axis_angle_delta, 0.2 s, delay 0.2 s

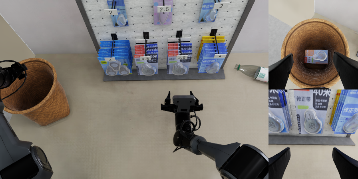R 408 -83 148, 95 2 -30, 2 -100 1, 82. L 356 543 360, 52 36 -77, 57 -82 0, 77. Camera 4 -2 927, 48 13 -87, 8 -99 -11

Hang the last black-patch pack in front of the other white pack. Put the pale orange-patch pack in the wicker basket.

done
